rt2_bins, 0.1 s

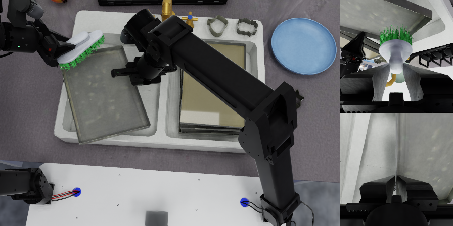R 293 75 112, -7 41 -91, -34 85 41, 5. L 333 229 220, 38 -60 -71, 73 66 -17, 23. Camera -14 -32 816, 31 2 -95, 7 -100 1

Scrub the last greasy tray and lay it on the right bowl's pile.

0 125 123 129 141 139 116 255 130 130 140 108 138 152 255
